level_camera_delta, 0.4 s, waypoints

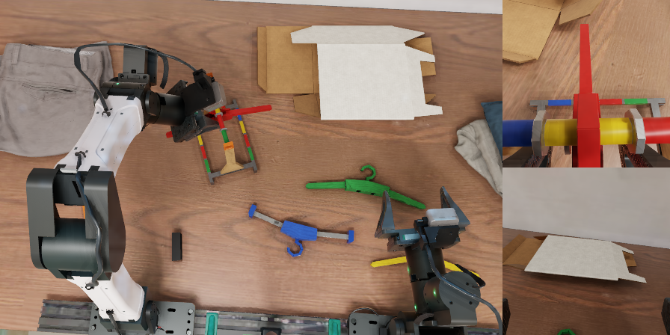R 279 725 173, -3 7 100, 99 -9 4, 94. L -77 799 356, 71 68 19, 26 0 -97, 42. Camera 921, 0 96 30, 100 0 0

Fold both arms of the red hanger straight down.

R500500500 L497504500499498500499
